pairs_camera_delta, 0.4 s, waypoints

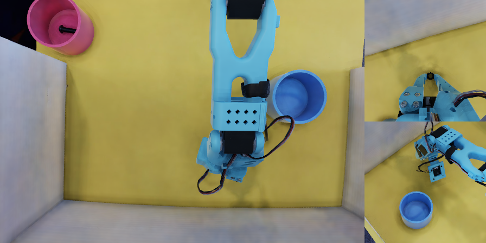R 65 74 415, 1 33 94, -96 -27 11, 12. Camera 446, -1 4 -100

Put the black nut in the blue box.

position x=+23 y=-21 z=-26 rotation rx=+3.6 ry=+3.1 rz=+5.6 grip=-12
